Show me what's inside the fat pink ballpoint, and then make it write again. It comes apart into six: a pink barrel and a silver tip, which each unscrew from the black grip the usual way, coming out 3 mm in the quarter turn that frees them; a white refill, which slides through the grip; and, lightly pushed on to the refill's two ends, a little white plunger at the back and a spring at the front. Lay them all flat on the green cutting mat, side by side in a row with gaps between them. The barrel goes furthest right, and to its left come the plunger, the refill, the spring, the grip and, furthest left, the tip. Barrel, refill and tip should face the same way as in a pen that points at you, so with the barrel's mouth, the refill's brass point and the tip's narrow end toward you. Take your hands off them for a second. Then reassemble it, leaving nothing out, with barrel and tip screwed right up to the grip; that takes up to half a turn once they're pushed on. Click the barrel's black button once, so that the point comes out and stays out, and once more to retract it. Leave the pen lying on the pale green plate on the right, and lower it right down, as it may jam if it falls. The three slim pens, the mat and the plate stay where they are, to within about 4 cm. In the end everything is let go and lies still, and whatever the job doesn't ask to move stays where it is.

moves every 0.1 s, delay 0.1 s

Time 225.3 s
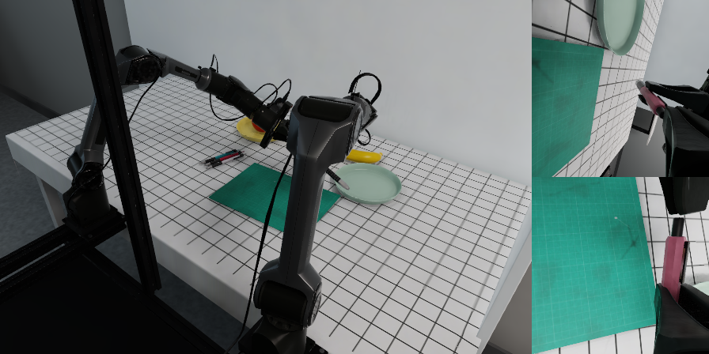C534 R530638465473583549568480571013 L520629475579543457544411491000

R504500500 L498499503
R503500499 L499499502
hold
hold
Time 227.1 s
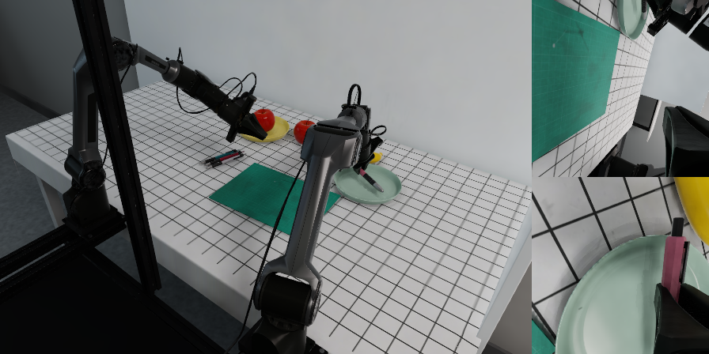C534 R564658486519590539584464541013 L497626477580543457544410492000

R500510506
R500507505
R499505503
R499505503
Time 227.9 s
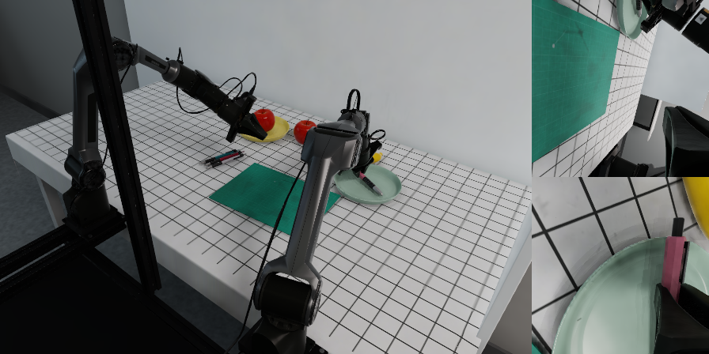C534 R564660487520590540584463541013 L497626477579543457543410491000

R499502501
hold
R500502500
R500503500
R500502500
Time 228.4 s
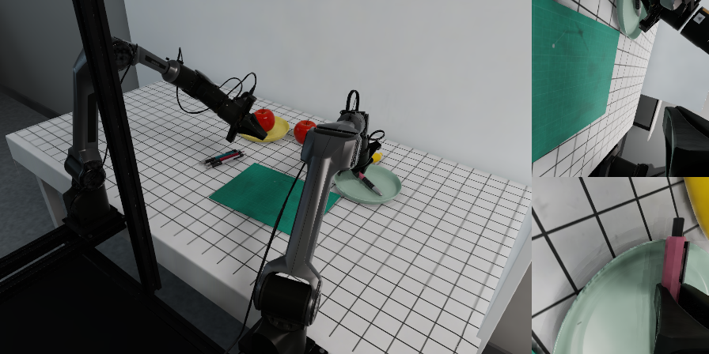C534 R564661488520589540583463541013 L497626477579543457543410491000

R500502499
R500502499
R499502499
R499502499
R500502499
R500502499
R499502499
R500502499
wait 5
R500501499500500500518 L500500499500500500530
R500501499500500500518 L500500499501500500530
R500501500500500500513 L500500500500500500520
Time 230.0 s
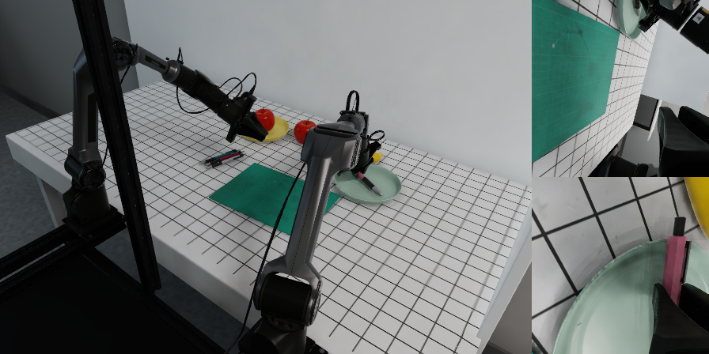C534 R564662488520590540583463541023 L497626477579543457543410491018

R500496502
R501495503
R501495503
R501495502
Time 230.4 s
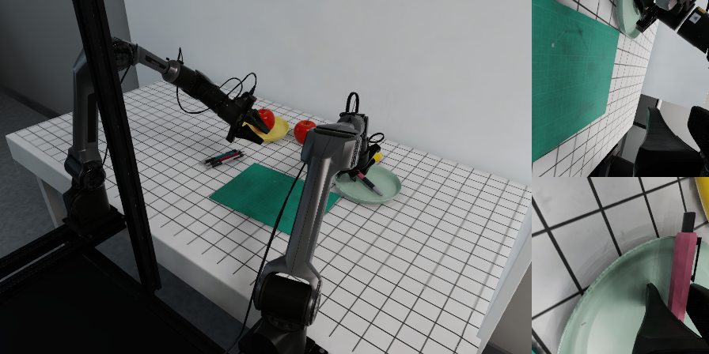C534 R564663487520590539583464541029 L497626477579543457543410491029

R500486502
R500476502
R496468496
R492463490
R484460479
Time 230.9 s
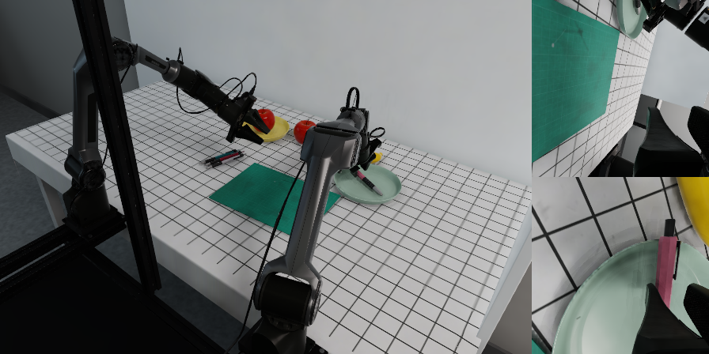C534 R564657488520589540583462541029 L497626477579543457543410491029

R478462470
R470464459
R465462455
R476472470
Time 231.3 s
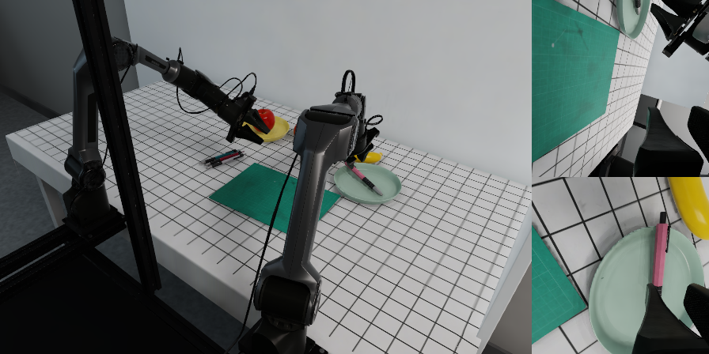C534 R556645477520590539583463541029 L497626477579543457543410491029

R488483486
R497493496
R501498497
R501498498
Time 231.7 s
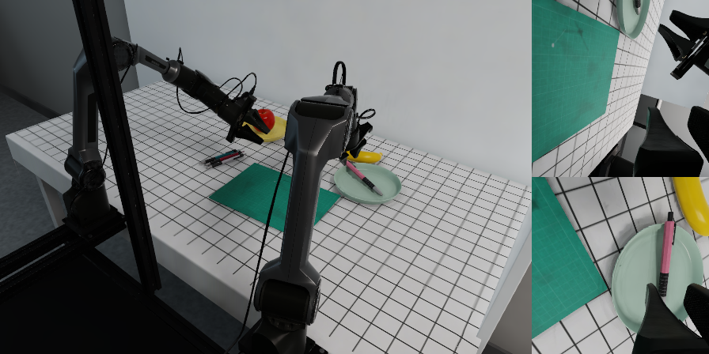C534 R551640473520589540583463542029 L497626477579543457543410491029

R501497498
R501497498
R501498499
hold
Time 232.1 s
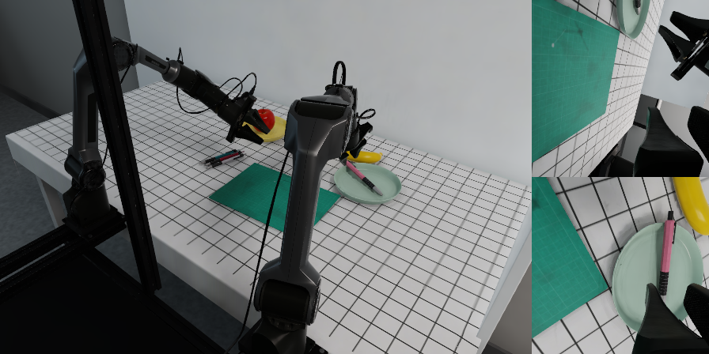C534 R551639472520589540583463541029 L497626477579543457543410491029

hold
hold
hold
hold
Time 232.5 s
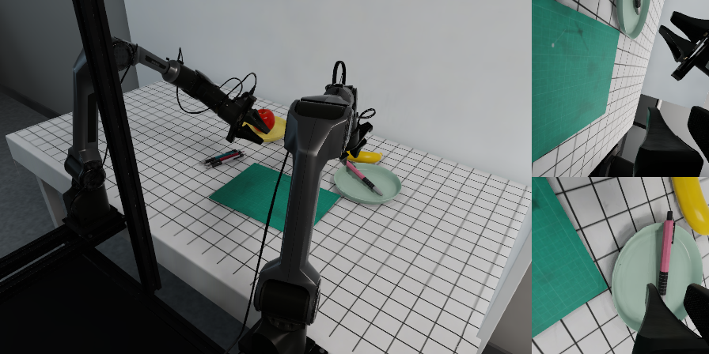C534 R551639472520589540583463541029 L497626477579543457543410491029

hold
hold
hold
hold
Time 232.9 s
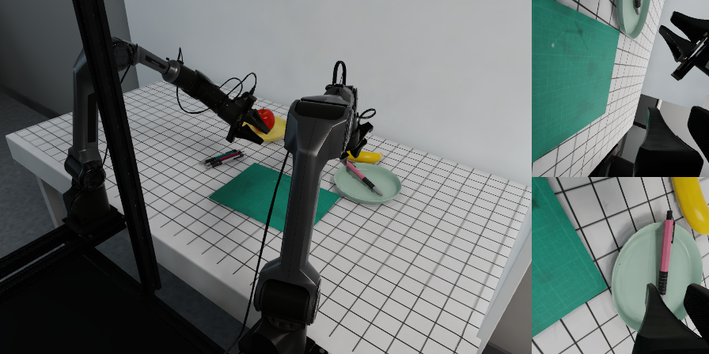C534 R551639472520589540583463541029 L497626477579543457543410491029

hold
hold
hold
hold
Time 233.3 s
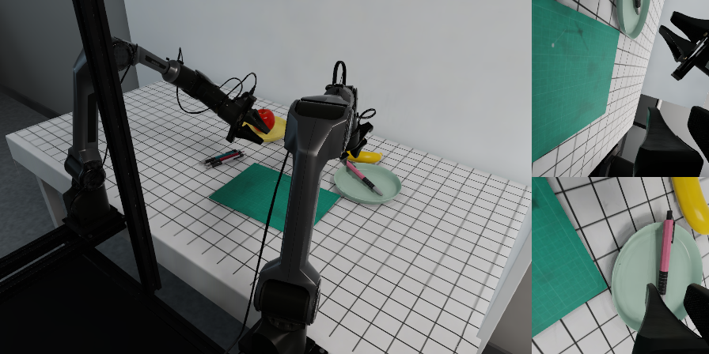C534 R551639472520589540583463541029 L497626477579543457543410491029

done
